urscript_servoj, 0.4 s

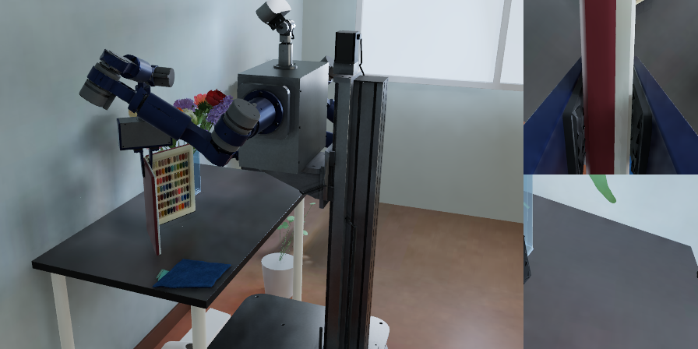R joints -137 69 120 -144 33 34 -15, 451 -404 147, 93 -1 -36, 10 -95 29, 86. L joints -35 73 22 -105 -116 67 -29, 442 159 251, 9 -9 -99, -76 -65 -1, 14. Torso joints 507. Base. Camera -493 1564 844, 35 -87 -34, -93 -37 0
servoj([-2.3900, 1.2103, 2.0922, -2.5185, 0.5769, 0.5953, -0.2629]) # right
rq_move(0) # right
servoj([-0.6071, 1.2745, 0.3861, -1.8376, -2.0330, 1.1637, -0.5086]) # left
rq_move(214) # left
set_torso([0.507])
set_base([0.000, 0.000, 0.0000])

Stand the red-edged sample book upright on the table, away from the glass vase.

servoj([-0.5954, 1.2115, 0.3983, -1.8304, -2.0251, 1.1777, -0.4325]) # left
rq_move(255) # left
set_base([0.000, 0.000, -0.0001])
